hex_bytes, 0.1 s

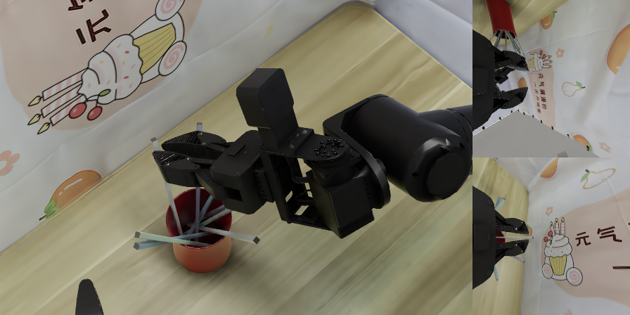R -89 736 394, -76 49 43, 59 21 78, 14. L -148 655 193, -17 -21 96, 15 -97 -19, 43. Camera 949, 0 89 47, 100 0 0

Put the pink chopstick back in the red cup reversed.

8027FD7D2800800800B79800800800800800800854
